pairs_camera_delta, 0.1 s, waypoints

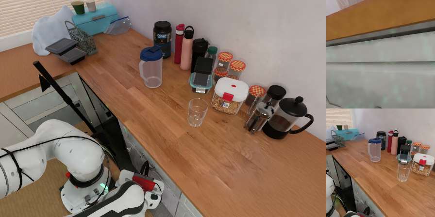R -83 273 833, 12 -48 87, 94 33 5, 0. Camera 865, 0 -67 -74

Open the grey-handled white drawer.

position x=-17 y=+17 z=-8 rotation rx=-1.0 ry=-0.1 rz=+0.3
